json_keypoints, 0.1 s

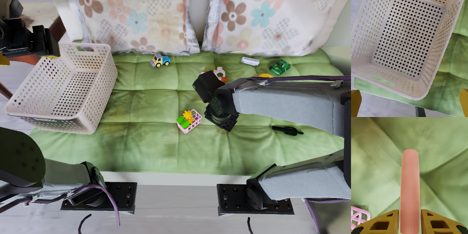R 252 -155 60, 40 -25 -88, -61 -79 -5, 16. L 247 348 319, 45 14 -88, 27 -96 -2, 93. Camera -83 1 570, 55 1 -83, 2 -100 0
{"right": {"points": [204.0, -124.7, 166.2, 263.0, -140.3, 61.3, 240.9, -169.0, 59.4]}, "left": {"points": [192.8, 331.0, 424.3, 262.0, 293.9, 317.5, 231.6, 402.3, 319.5]}}

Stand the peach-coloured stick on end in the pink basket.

{"right": {"points": [228.6, -124.6, 213.7, 246.8, -122.4, 94.6, 231.1, -134.8, 93.7]}, "left": {"points": [192.7, 331.0, 424.5, 262.0, 294.0, 317.6, 231.4, 402.7, 319.8]}}
